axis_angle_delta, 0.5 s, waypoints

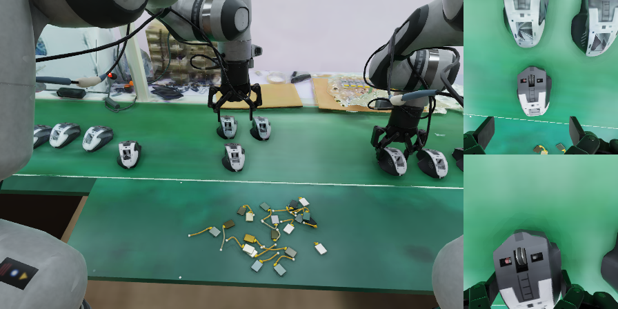R 534 -434 25, -29 3 -96, -10 -99 0, 72. L 568 44 130, -26 -2 -96, 11 -99 -1, 89. Camera -128 25 647, 73 3 -68, 4 -100 0

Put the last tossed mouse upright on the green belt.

right position: 0.6 -0.2 -1.0; rotation: -0.09 -0.93 0.35 1.6; gripper: 8.9
left position: 0.0 0.0 0.0
